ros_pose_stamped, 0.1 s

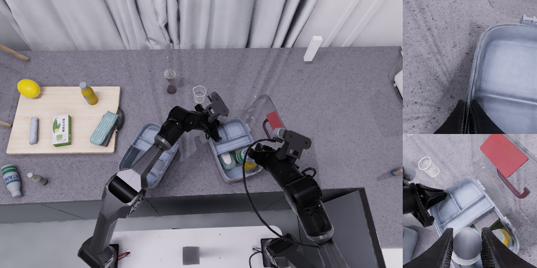R 260 -211 260, 70 15 -70, -20 -90 -39, 24. L 417 -108 89, 27 -53 -80, -89 -45 0, 5. Camera -1 0 1013, 38 -5 -92, -4 -100 4
right_pose: {position: {x: 0.2601, y: -0.2113, z: 0.2596}, orientation: {x: -0.907, y: 0.170, z: -0.357, w: 0.149}}
right_gripper: {position: 0.0242}
left_pose: {position: {x: 0.4168, y: -0.1082, z: 0.0888}, orientation: {x: 0.807, y: -0.500, z: 0.269, w: 0.164}}
left_gripper: {position: 0.0046}

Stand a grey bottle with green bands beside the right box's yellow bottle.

right_pose: {position: {x: 0.2609, y: -0.1862, z: 0.2252}, orientation: {x: -0.936, y: -0.008, z: -0.349, w: 0.049}}
right_gripper: {position: 0.0000}
left_pose: {position: {x: 0.4170, y: -0.1081, z: 0.0888}, orientation: {x: 0.807, y: -0.500, z: 0.269, w: 0.164}}
left_gripper: {position: 0.0000}
